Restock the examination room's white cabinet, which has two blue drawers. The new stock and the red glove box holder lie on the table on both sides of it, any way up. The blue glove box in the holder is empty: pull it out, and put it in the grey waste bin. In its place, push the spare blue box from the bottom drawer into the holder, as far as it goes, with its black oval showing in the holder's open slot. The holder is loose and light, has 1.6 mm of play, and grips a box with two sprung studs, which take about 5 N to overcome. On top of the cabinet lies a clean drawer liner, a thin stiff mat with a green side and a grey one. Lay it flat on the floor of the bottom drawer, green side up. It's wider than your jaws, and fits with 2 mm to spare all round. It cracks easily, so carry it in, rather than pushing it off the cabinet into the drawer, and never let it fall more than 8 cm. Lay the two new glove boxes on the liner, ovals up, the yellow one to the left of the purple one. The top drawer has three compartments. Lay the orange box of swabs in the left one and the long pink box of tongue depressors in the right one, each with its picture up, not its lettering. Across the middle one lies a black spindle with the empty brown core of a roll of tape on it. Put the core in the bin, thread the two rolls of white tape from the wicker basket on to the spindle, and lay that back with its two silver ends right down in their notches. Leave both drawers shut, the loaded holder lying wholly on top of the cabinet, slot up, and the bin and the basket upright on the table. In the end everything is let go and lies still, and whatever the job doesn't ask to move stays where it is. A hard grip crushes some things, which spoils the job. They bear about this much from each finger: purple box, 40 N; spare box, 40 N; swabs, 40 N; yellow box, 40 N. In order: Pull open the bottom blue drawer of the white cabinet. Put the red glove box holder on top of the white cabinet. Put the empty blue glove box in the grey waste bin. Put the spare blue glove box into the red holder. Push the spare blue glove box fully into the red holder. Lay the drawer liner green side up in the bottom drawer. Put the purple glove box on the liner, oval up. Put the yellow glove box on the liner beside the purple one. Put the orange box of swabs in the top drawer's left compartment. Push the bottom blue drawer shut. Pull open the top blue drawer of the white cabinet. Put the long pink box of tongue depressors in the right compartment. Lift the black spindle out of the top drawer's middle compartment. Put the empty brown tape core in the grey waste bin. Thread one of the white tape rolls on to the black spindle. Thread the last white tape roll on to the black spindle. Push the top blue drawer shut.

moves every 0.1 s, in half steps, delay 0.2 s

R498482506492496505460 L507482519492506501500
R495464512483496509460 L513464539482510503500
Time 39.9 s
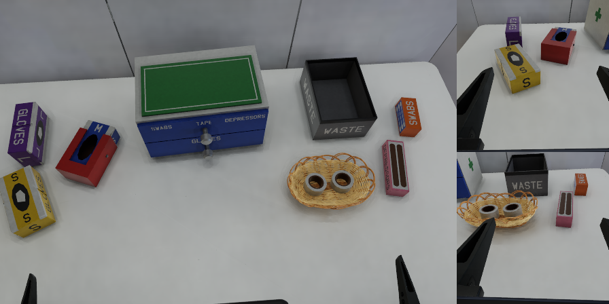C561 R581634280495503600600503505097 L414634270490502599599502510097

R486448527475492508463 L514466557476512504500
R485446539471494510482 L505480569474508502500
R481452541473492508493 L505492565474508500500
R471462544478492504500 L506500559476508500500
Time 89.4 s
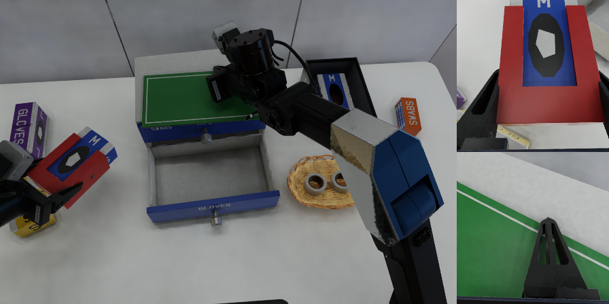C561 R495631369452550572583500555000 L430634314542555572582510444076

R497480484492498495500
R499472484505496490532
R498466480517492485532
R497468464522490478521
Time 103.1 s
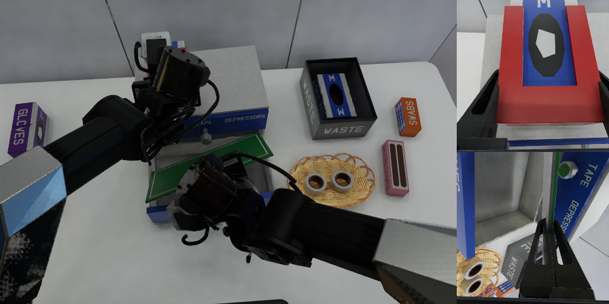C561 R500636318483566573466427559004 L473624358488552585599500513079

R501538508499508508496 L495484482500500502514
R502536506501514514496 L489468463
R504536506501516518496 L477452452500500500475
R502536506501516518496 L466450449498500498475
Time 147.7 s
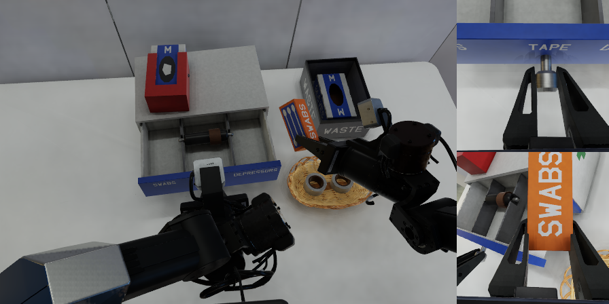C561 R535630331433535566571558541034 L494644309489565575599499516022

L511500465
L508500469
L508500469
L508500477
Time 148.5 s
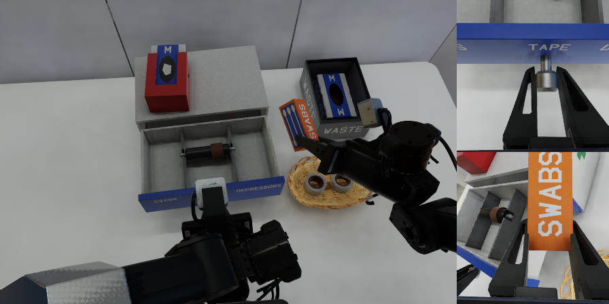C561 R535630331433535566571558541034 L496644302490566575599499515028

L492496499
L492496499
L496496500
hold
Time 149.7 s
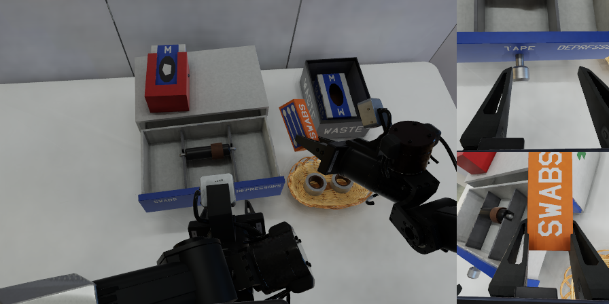C561 R535630331433535566571558541034 L504632301505564576598483508062

L536466533503508464500
L533468537503508466500
L533474541503508466500
L533480547501506464500
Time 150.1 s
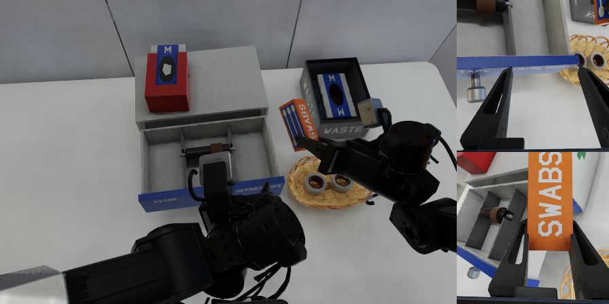C561 R535630331433535566571558541034 L512625307526559576591459501062

L532486553499504466500
L530492556496502468500
L517502539497500482500
L513506535499500488500
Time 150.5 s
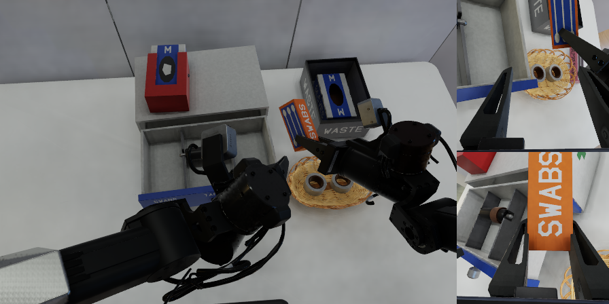C561 R535630331433535566571558541034 L520621315544551574578437497062

L520502532497502484500
L518500533497500484500
L514502529499500490500
L512502523499500492500
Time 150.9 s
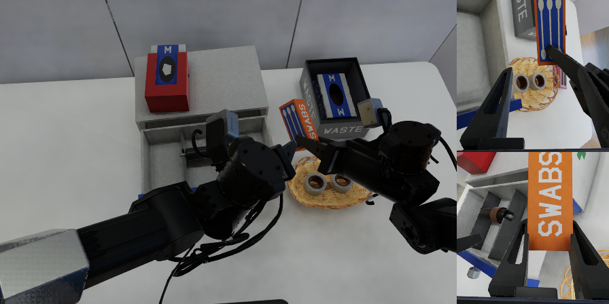C561 R535630331433535566571558541034 L523621321550547573571429497062

L511504519499500492500
L509504519500500494500
L507504517500500494500
L507502517498500494500
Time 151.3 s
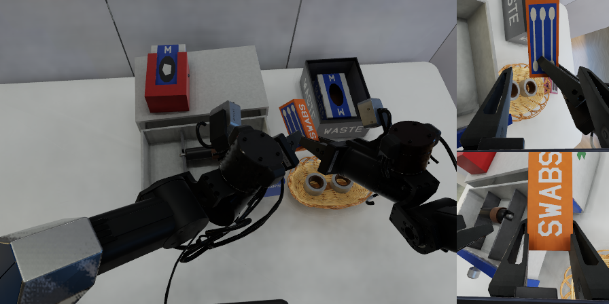C561 R535630331433535566571558541034 L525621325553544573567425496062

L507502517498500494500
L505502512
L502504506
hold
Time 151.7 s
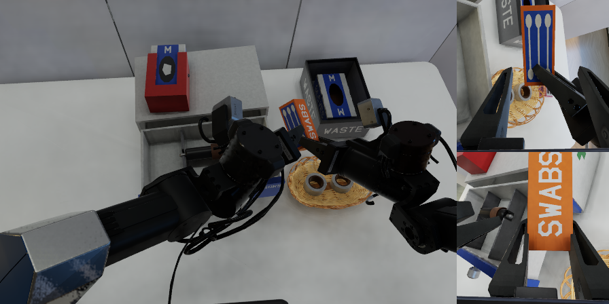C561 R535630331433535566571558541034 L527621327554543572564424497062

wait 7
L513512517
L524524534500498500500
L527534542
L527538538500496502500
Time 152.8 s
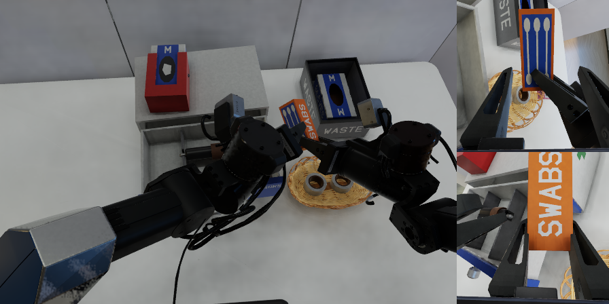C561 R535630331433535566571558541034 L529622331555541573563422497062

L522530532
L520524526
L509516515500500502463
L502508506500500502463
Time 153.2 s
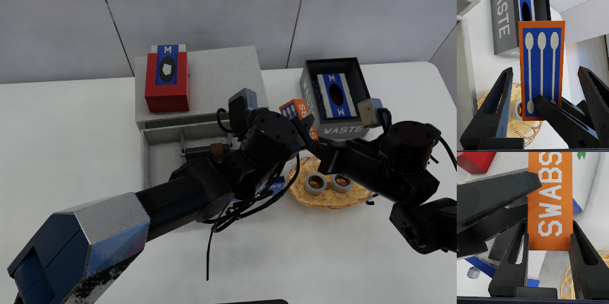C561 R535630331433535566571558541034 L534627337554541574563423498055

L500504500500500502478
L502500498500500500491
L500498498500500500490
L500498498500500500490
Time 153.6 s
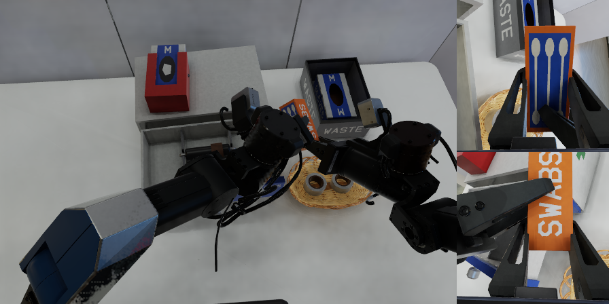C561 R535630332433535566571558541034 L534628337553542574564423498036

hold
hold
R500500500500500500522
R500500500500500500522
R500500500500500500515
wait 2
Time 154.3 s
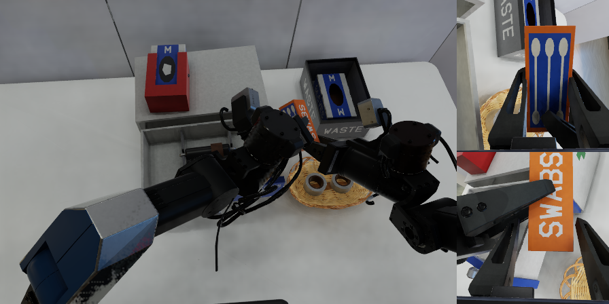C561 R535630331433535566571558541054 L533628337553543573564423498036

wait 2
R517492483
R535484466
R559484464496506494506
R570492469493510487506
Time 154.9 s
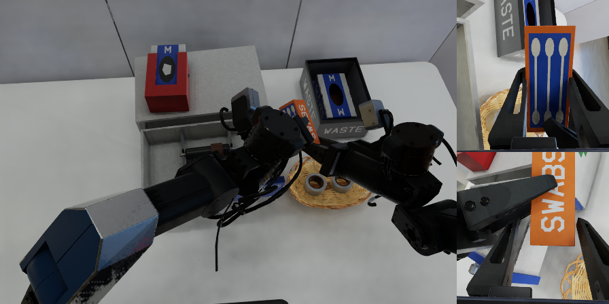C561 R539629327433536565571558541056 L533628337553543573564423498036

R547494483497508492500
R546504497493510487500 L480486497497500508490
R560522504486514479500 L461474491493500516490
R546516505489512485500 L468470494497500510490
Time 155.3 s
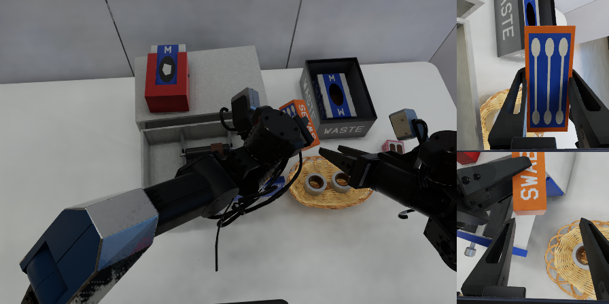C561 R548629324439544566577553536060 L533629337552545573566425500036

R539512509493512487500 L458462495497500512490
R547520510489514481500 L441472488490500523490
R545520509489512483500 L442470492493498519490
R545522509487512483500 L440474492495498518490
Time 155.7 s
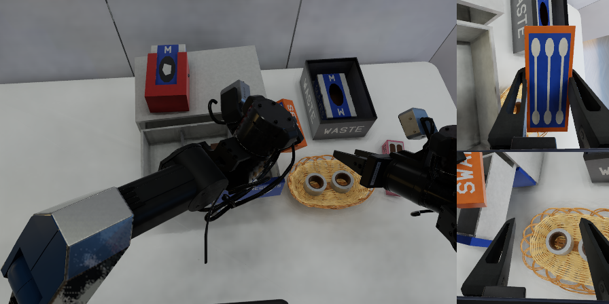C561 R557634325451556567585546525060 L524625334545556570576435503036

R553526510486514479500 L431492485490500525490
R543520509489512483500 L441498490490498521490
R543520509489512485500 L440496492493498519490
R550526508485512481500 L433504487490500525490
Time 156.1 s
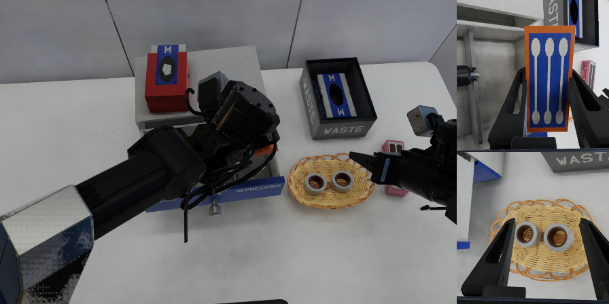C561 R567638327465567565593535514060 L511623332535567566585448507036

R542522507487512485500 L441504490492498521490
R540520507489512485500 L441500490493498519490
R548524508487512481500 L433504485490498525490
R540522507489510485500 L441504490492498521490
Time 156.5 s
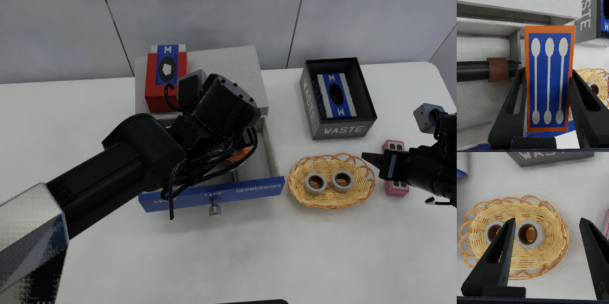C561 R575643328479576561597524504060 L499625329523576561593464510036

R538520507489510487500 L441504490492498521490
R542520507489510483500 L433506485490498525490
R536518507491508485500 L441506488490498521490
R530518504491508489500 L450502492493500518490
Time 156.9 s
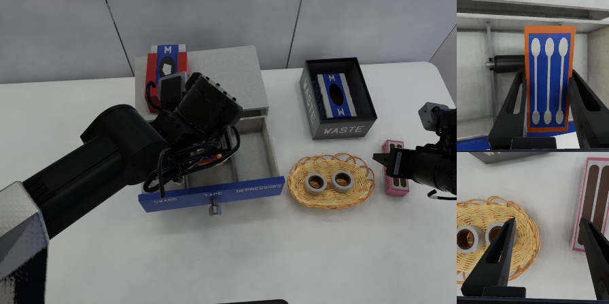C561 R582646329490581558599515496060 L488626326511582557597479512036

R528514504493506489500 L454504493493500516490
R524512504493506491500 L458504493495498514490
R520510501494506494500 L466502493495498512490
R516508501494504494500 L473502492495500512490
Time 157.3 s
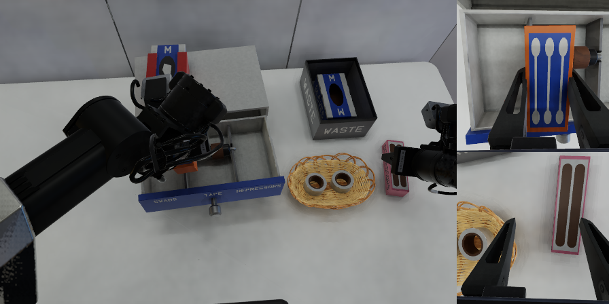C561 R588649330498585553599507491060 L479627325502585553599490513036

R512506501496502496500 L482504497497500508490
R510506503498502496500 L486502497498498504490
R512506501496504496500 L484502497498498506490
R514508501496504496500 L480502497497500508490
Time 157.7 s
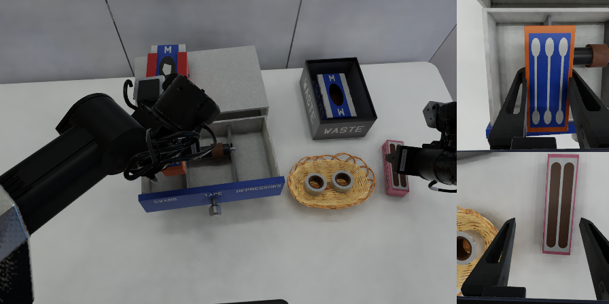C561 R590650330502586552599504490060 L476627324498586552599494514036

R514506503496504494500 L480504497497500508490
R514506501496504494500 L480502497497500508490
R508504501 L486502497498500506490
R504504500 L492502497
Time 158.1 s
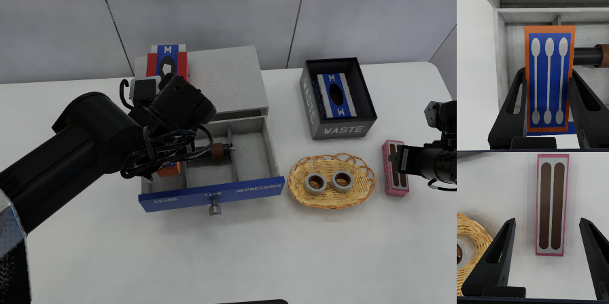C561 R592651331505586550599501488060 L474627324495586551599498513036

R504502500 L494502498
R504502500 L494502500
R504500500 L496500500
R504500500
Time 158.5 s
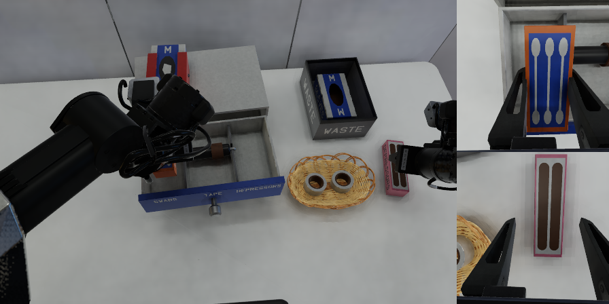C561 R592651331505586550599501487060 L473627323494586550599499514036

hold
hold
hold
R502528502 L496516500492498499490
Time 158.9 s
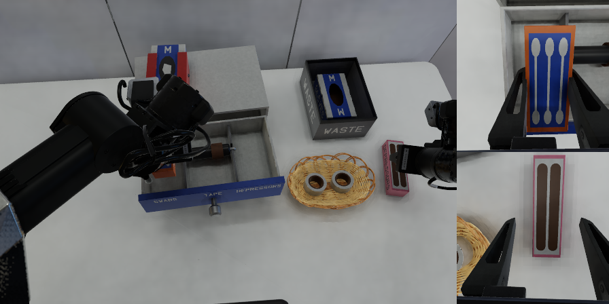C561 R592651331506586550599501487060 L472627323493586550599500514036

R504556504 L492528501484498497490
R504572500 L492538503482498497490
R502568498 L494542504486498499490
R500552500 L498542502488500499490
R500542498 L500540500490500499490
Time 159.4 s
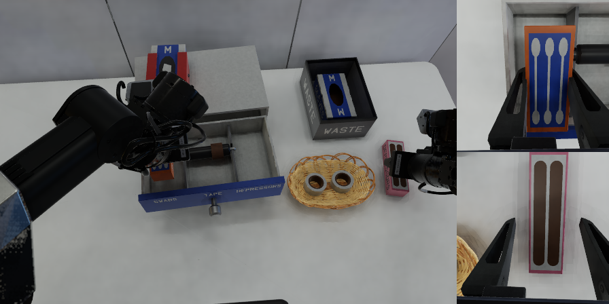C561 R593662333506586551599500487060 L471633324494591542599499515036

R498522498498500500464 L500536500
R498510498498500500464 L500534500
R498502500500500500478 L500530498
R498500500502500500490 L500526498
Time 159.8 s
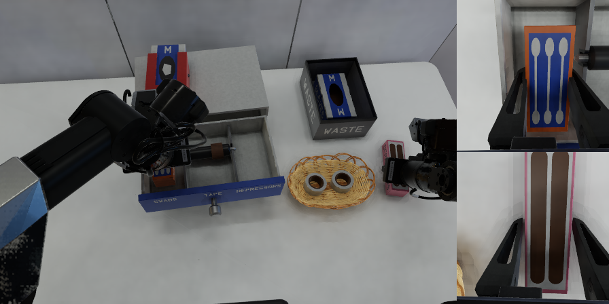C561 R593667332506587549599500487035 L471641324494592538599500515036

R498474498502500500490 L500514498500500498514
R498446494500500500489 L502504498500500498507
R488420503504498500490 L502476498
R475406514508496499490 L502456498
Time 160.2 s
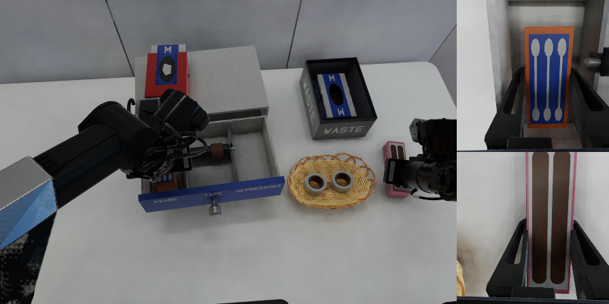C561 R593662330506588547599500487036 L471644323494593537599500515044

R445410518508492499490 L504438494
R418414520510490497490 L505430488
R417428514510488497490 L500450494502510502500
R427438507508488499490 L500472502504518504500
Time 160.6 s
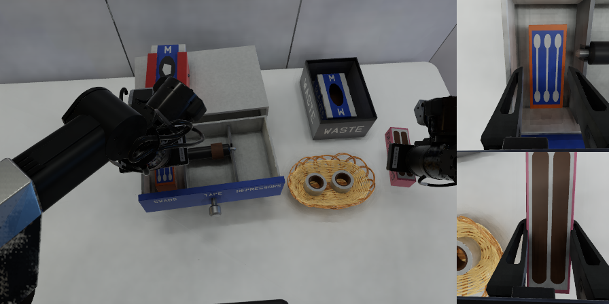C561 R585648333507587549599499489036 L470633322494593537599500515043

R436444501506490500490 L492484503503520508500
R458462503506494500490 L494490502502512506500
R454464501508494501490 L492492505502512504500
R444462496506494500490 L489496509504520506500
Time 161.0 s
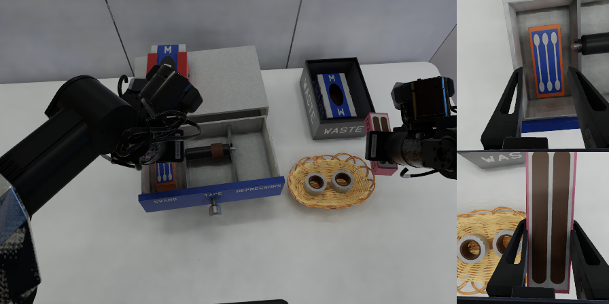C561 R572639333504585552600498495036 L469629323495592540600505502043

R430454497506490500490 L487498513504520506500
R454464501506492500490 L490498505502512504500
R450474500506492502490 L489498507502514504500
R438476499506494500490 L487498511503522508500
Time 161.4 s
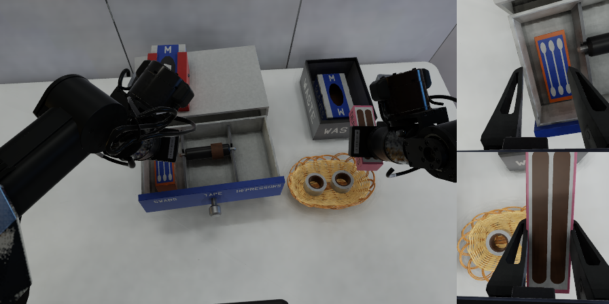C561 R562632332502584555600498499036 L467628325495590543599510489043

R434476499504492500490 L487498511504518506500
R432482501504492502490 L487498511504520506500
R428484503504492502490 L485498513503526508500
R438488503504492500490 L485498509504518506500
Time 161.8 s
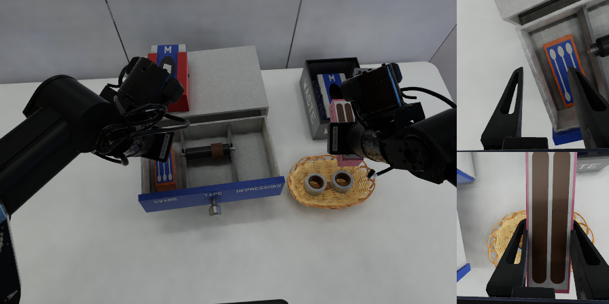C561 R552629332501583556600498502036 L465628327496589545595516475043

R436492501504492500490 L485498511504520506500
R428494499504492502490 L485496513503528508500
R442496498502492502490 L485498511504518506500
R442498498502494502490 L485498511504518506500
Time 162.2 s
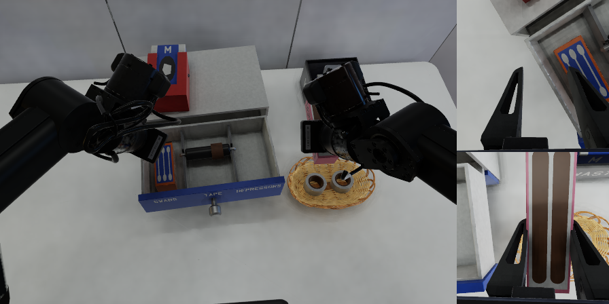C561 R539628332497581558600499506036 L462628330499588548588524458043

R434498495504496502490 L485498513503528510500
R446496496504494502490 L487498511504518506500
R452500492502494500490 L487498511504518504500
R453500490502496502490 L485498511503526508500
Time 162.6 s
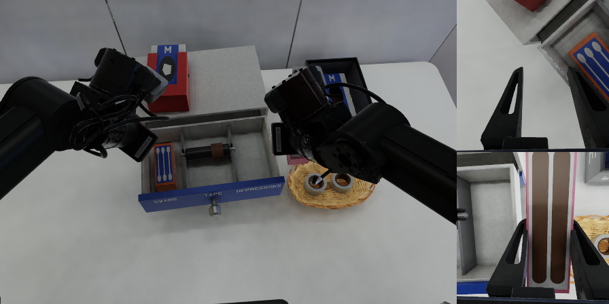C561 R527628332495581559599499510036 L459628333501586550578531445043

R457498491504494502490 L485498509504516506500
R465498491 L489498509502514504500
R468498494 L491498509502516504500
R468498494502496502490 L489500509504514504500
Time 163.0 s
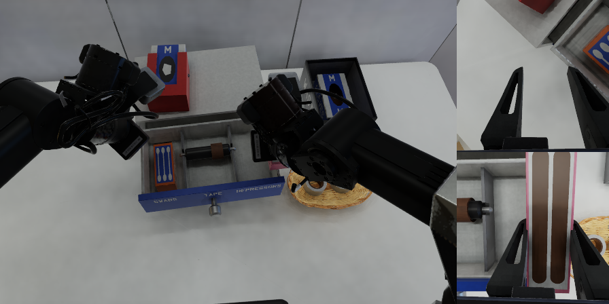C561 R521629330494580560599499512036 L456627335504586552567536435043

R474498494 L494500506502512504500
R484496497
R486496497 L498500502500504500500
R486496497 L498500502500506500500
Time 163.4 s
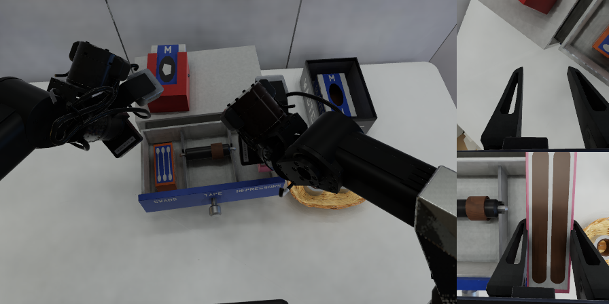C561 R517629329493580560599499514036 L455628336505585552562539432043

R482496495502498502490 L498500504502506500500
R482498495 L498498504502506502500
R482498495 L498500502
R488496497
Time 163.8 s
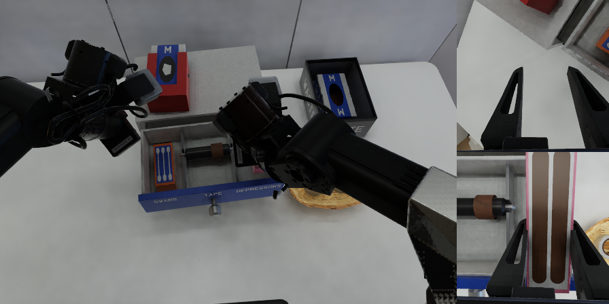C561 R514629328492580560599499514036 L454627337506585553558540429043

R494496500
R498496500
R498496500
R498496500
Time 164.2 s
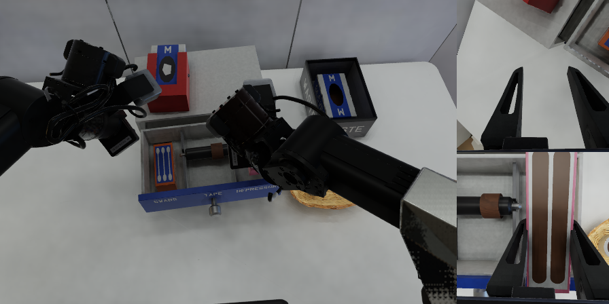C561 R513629328492580560599500514036 L454627337506585553558540429043

R498496500
R498496500
R498496500
R500496500
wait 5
R500512502494500500490
R498524504486500499490
R496538504482500497490
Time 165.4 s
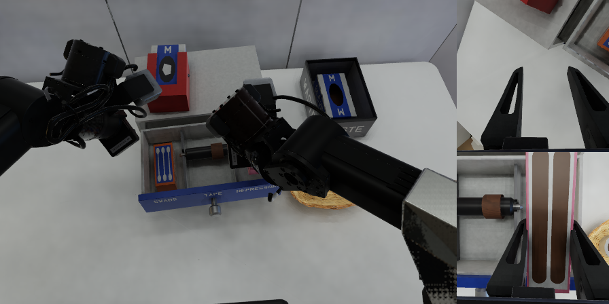C561 R513629328491580560599500514036 L454627337506585553558540429043

R500546504482502495490
R500546502486500497490
R500542502492500499490
R502536500
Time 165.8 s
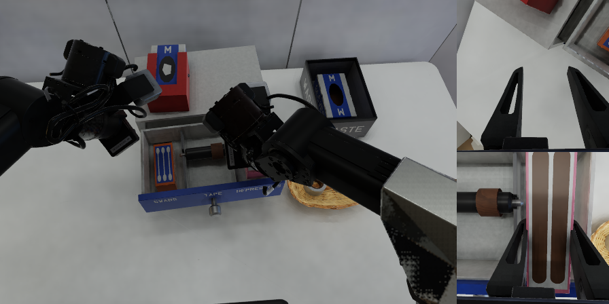C561 R512637328493586551599500514036 L454627337506585553558540429043

R502536498
R500534498
R500534498
R500522498496500498514
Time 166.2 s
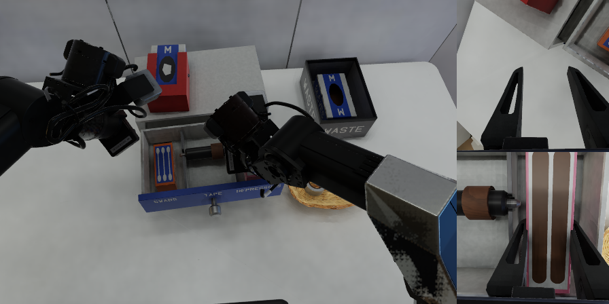C561 R512642328493586551599500514036 L454627337506585553558540429043

R502512498496500498506
R500504500
R500506498
R500506498
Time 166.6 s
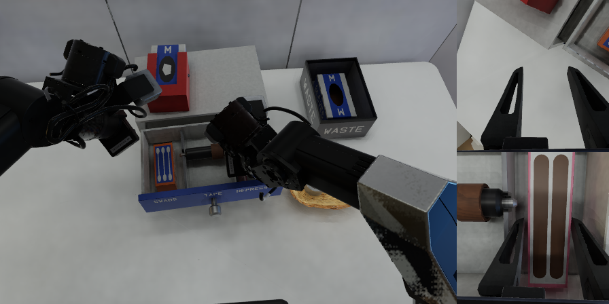C561 R512644328493586550599499514042 L454627337506585553558540429043

R500506498
R500504498
R500482498
R500462498
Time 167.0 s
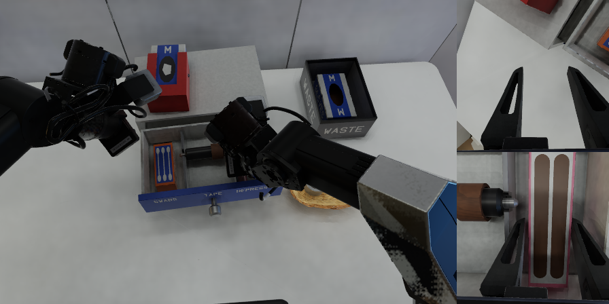C561 R512644328493586550599500514042 L454627337506585553558540429043

R499440492 L519500493500510502500
R501430482 L537500489502518504500
R501452486 L533500490502514502500
R523464488504496504500 L539500489502516504500
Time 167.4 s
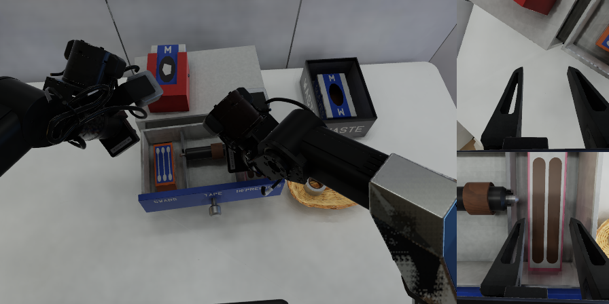C561 R513636327495587548599499513042 L457627336507585553554541426043

R550470482502494506500 L549500486502520506500
R564466479500494506500 L557500482502524506500
R561468487502496506500 L564502479502526506500
R553480490502496504500 L568502479502528506500
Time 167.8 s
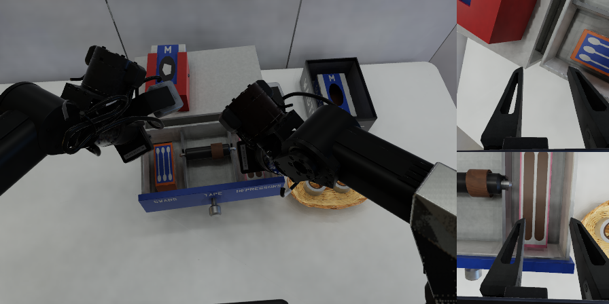C561 R520629323489587548598502518042 L465627333512584553542544420043

R541490491500498504500 L557502482500524506500
R535494493 L547504485500518506500
R531492494500498502500 L541504489502516504500
R526492496 L539504489500516504500
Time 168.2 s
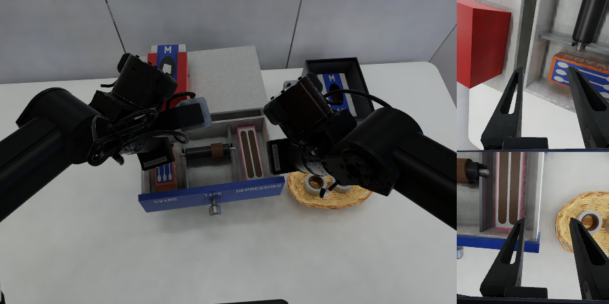C561 R528626322486586548598505520042 L476627330517584551527546415043

R520494498502498502500 L531502490500512504500
R516496497 L525502492502510502500
R510498497 L517502493500506502500
R510496497 L514500495500504502500
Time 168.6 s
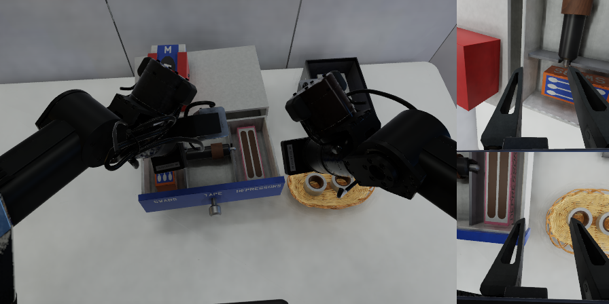C561 R532625321484586548597506522042 L482627328520584550519547414043

R512496497500498502500 L516502495500506502500
R516496497 L518502495500508502500
R518496497 L516502495500506502500
R514496495500498502500 L516502495500506502500
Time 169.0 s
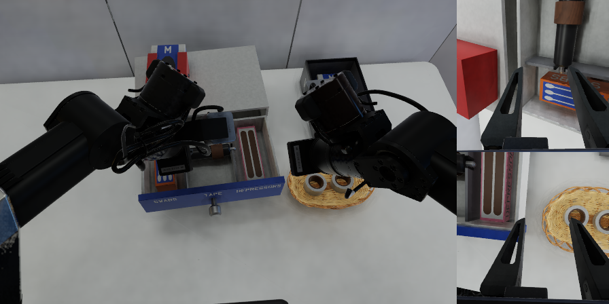C561 R535625321483586548597507522042 L484627328520585549515547413043

R508496497 L510502495
R504498500 L506502496
L502502498
hold
